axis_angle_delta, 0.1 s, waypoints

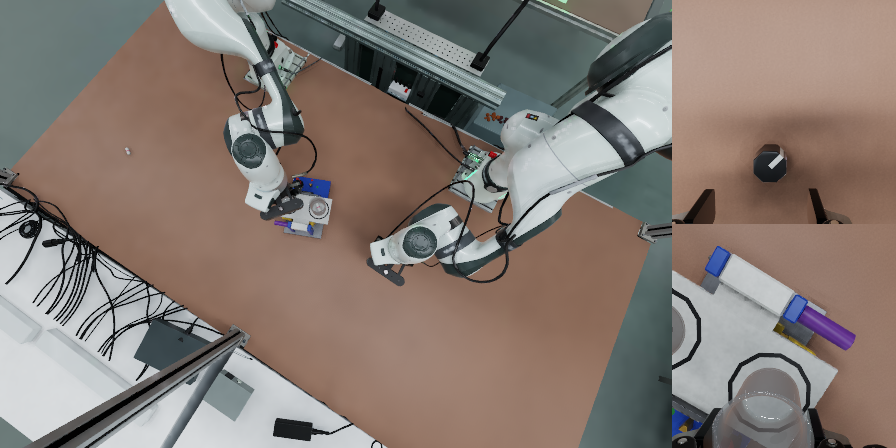R 474 -78 153, 0 1 -100, 78 -62 -1, 59. L 443 325 97, 0 1 -100, -5 -100 -1, 64. Camera 594 201 971, -16 -10 -98, -51 86 -1

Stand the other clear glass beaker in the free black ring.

right position: 0.0 0.0 -0.3; rotation: -0.65 -0.02 -0.76 0.4; gripper: 7.9
left position: 0.0 0.0 0.0; rotation: -0.91 -0.22 0.35 0.4; gripper: 6.4
